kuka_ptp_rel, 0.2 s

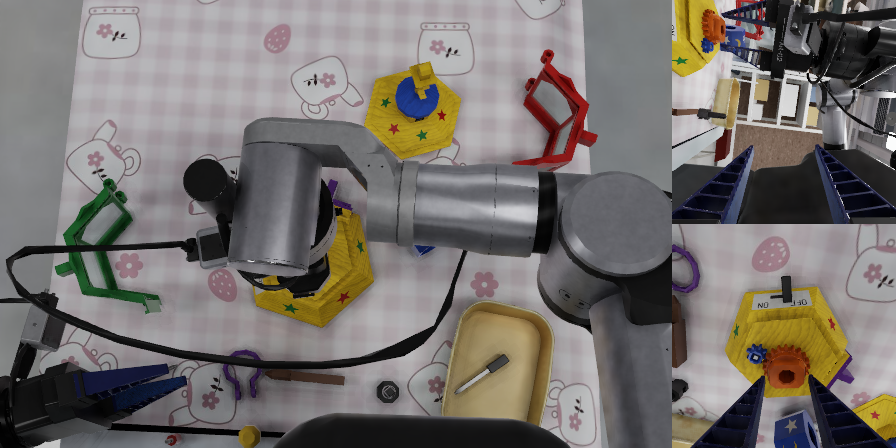R joints -89 -17 76 -83 -77 86 -104, 324 52 80, 0 1 -100, 98 18 0, 45. L joints 32 58 -5 -105 157 72 118, 172 184 188, 34 -94 4, 15 10 98, 63. Camera 162 15 968, 21 1 -98, 3 -100 0

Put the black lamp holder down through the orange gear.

R: PTP_REL {A1 -1.56, A2 -1.07, A3 -1.56, A4 -1.56, A5 -1.62, A6 1.83, A7 0.63}
R: GRIP(46.5)
L: GRIP(63.7)
